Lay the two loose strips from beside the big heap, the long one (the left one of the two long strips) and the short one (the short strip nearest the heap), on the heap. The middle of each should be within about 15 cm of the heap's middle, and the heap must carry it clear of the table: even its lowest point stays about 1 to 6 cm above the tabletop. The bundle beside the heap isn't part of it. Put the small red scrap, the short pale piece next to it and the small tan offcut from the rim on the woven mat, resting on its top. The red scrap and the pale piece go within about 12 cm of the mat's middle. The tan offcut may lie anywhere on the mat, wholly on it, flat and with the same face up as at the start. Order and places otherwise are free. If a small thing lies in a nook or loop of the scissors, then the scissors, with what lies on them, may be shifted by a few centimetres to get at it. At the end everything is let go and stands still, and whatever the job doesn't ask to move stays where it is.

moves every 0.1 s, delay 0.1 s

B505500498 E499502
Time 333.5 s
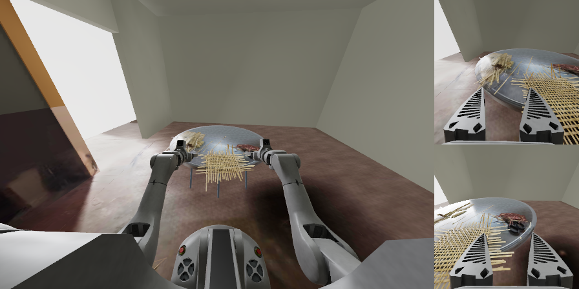C527 R571612440501544590600499499119e557592285 L452617440501546589600499499119e441592284 E500527

B510500500
B515500500
B519500499
B521500499
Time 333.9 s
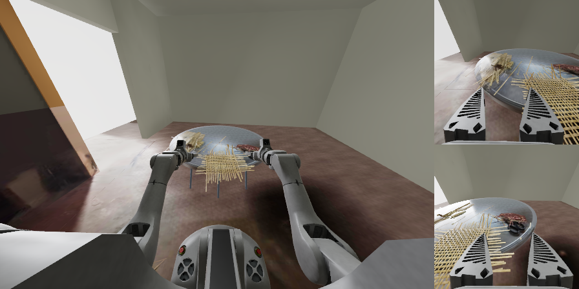C527 R569614441502544590600499499119e554593286 L450618441501546589600499499119e438593285 E500527

B522500500
B522500500
B522500500
B522500500
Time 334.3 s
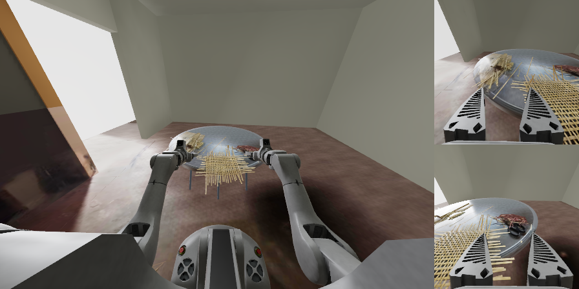C527 R569614442503544590600499498119e553593286 L450618443502546589600499498119e437593287 E500527

B522500500
B522500500
B522500500
B522500500
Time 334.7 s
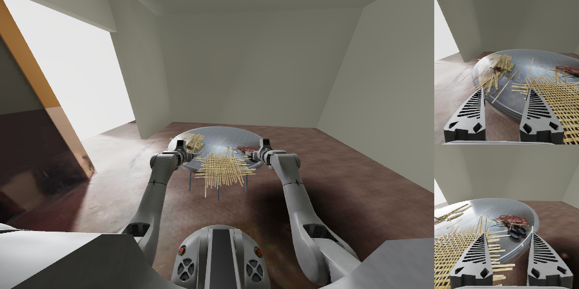C527 R567617439502544590600499498119e552596283 L448621439501546589600499499119e436597283 E500527

B522501500
B522501500
B522501500
B521501500
